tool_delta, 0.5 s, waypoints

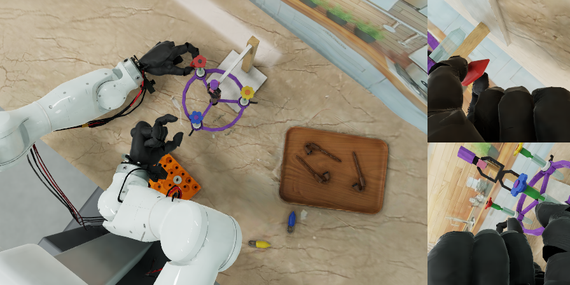R -86 1106 157, 90 28 34, 36 0 -93, 26, tips -29 -116 187, -10 -154 199, -24 -119 109, -11 -114 98, 0 -120 88. L -49 1205 345, 91 25 -33, 33 5 94, 15, tips -35 140 199, -28 156 191, -32 128 106, -16 126 95, -5 130 83. Camera 1292, 0 99 11, 100 0 0

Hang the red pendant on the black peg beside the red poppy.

R500500500500500500502t501500500i500500500 L501495504501500500485t500500500i500500500
